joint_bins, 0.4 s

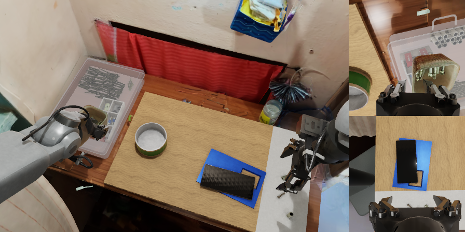R joints -51 -58 13 129 86 -30 -44, 289 -302 184, 10 14 -99, 84 -55 0, 89. L joints -62 -57 115 -98 72 -24 6, 609 132 90, 48 -23 -84, 67 72 19, 38. Camera 123 27 896, 49 -14 -86, -27 -96 0

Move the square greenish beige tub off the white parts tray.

128 128 128 128 128 128 128 255 128 127 128 129 126 126 128 0
